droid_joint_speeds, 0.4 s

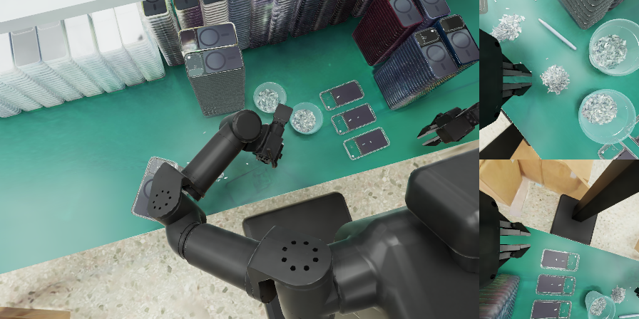R joints -40 -102 77 -134 -4 9 49, 208 -339 117, -7 25 -97, 96 27 0, 19. L joints -47 46 -67 -106 122 73 65, 303 153 55, 3 -4 -100, -64 -77 1, 15. Camera 127 293 968, 20 -6 -98, -27 -96 0

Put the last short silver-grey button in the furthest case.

[0.00, 0.00, 0.00, 0.00, 0.00, 0.00, 0.00, 0.81, -0.08, 0.07, -0.08, 0.10, 0.04, 0.01, -0.05, 0.86]
